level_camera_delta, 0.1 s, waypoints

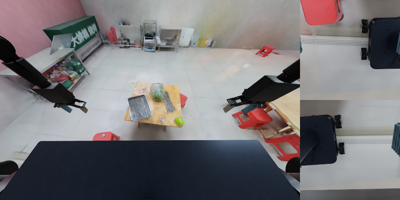R 435 382 221, -4 100 -1, 100 4 -7, 84. L -425 439 255, 0 100 -1, 100 0 -2, 84. Base. Camera 1035, 0 79 61, 100 0 0

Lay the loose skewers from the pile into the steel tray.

R500499500500500500500 L500500500 B523489526
